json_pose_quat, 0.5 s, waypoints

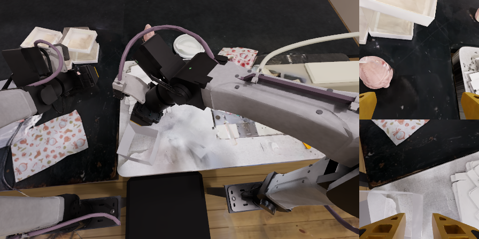R 249 87 152, 5 62 -78, 95 -28 -16, 24. L 434 294 97, 77 -10 -63, 2 -98 17, 82. Camera 50 8 572, 38 -8 -92, -9 -99 5
{"right": {"position": [0.249, 0.087, 0.152], "rotation": [0.254, -0.772, -0.543, -0.211], "gripper": 0.024}, "left": {"position": [0.434, 0.294, 0.097], "rotation": [0.074, 0.901, 0.044, 0.425], "gripper": 0.082}}

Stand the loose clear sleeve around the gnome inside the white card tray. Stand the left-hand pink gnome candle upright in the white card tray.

{"right": {"position": [0.226, 0.076, 0.126], "rotation": [0.176, -0.776, -0.552, -0.249], "gripper": 0.029}, "left": {"position": [0.458, 0.346, 0.044], "rotation": [-0.034, 0.899, 0.075, 0.429], "gripper": 0.088}}
